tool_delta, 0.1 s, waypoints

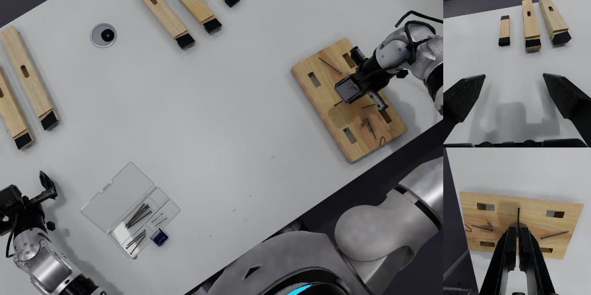R 243 700 225, -20 97 -16, -54 2 84, 1. L -392 741 55, -48 53 70, 85 10 51, 85. Camera 773, 0 98 18, 100 0 0

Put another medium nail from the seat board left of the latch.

R502502499500500498499 L500500500
